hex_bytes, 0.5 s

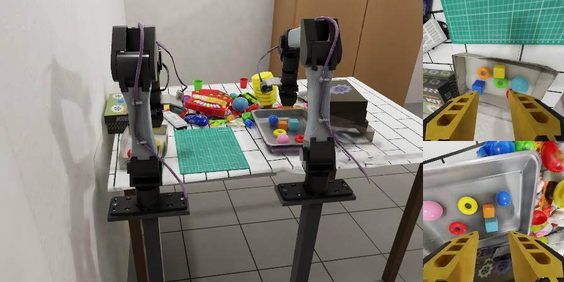R 272 496 1200, 0 99 14, 6 -14 99, 42. L -186 496 1035, -2 98 20, 17 20 -97, 43. Camera 603, 0 48 88, 100 0 0

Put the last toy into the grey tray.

done
